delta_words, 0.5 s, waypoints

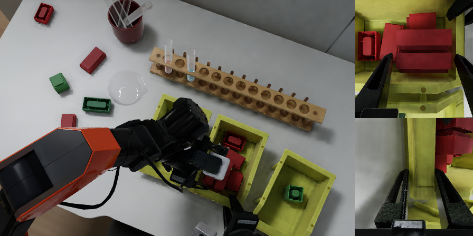R 111 894 66, -14 59 79, 25 -75 61, 27. L 73 865 135, 63 76 -17, -37 11 -92, 70. Camera 937, 0 96 28, 100 0 0

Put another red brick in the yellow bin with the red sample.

R right 0 tipaway 0 close 13 L left 24 up 60 away 5 tipaway 1 ccw 1 tipleft 1 close 1
